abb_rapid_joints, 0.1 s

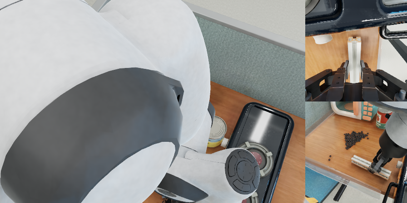R joints -8 3 -15 -168 54 155 -25, 254 -83 34, 3 34 -94, -100 8 0, 21. Camera 10 -169 851, 46 26 -85, 49 -87 0
MoveAbsJ [-7.5,3.4,-14.5,-167.8,53.7,155.1,-24.7], vmax, fine, tool0;
g_MoveTo 20.7;

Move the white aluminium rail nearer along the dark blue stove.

MoveAbsJ [-7.7,5.7,-14.4,-166.6,56.5,155.3,-27.1], vmax, fine, tool0;
g_MoveTo 0.1;
